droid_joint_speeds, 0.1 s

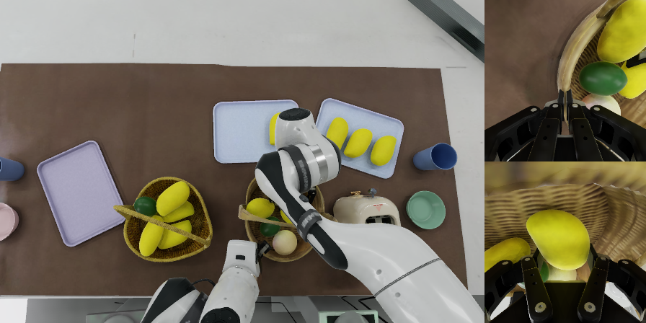R joints 21 28 2 -95 7 85 28, 437 -169 47, -60 -11 -79, -5 -98 17, 60. L joints 22 -17 -83 -137 -26 151 -80, 323 -59 75, 22 -24 -95, 64 -70 33, 6. Camera 454 -4 851, 16 -2 -99, 0 -100 2

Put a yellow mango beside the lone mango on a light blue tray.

[0.02, 0.01, -0.02, 0.01, 0.01, 0.00, 0.00, 0.77, 0.00, 0.00, 0.00, 0.00, 0.00, 0.00, 0.00, 1.00]
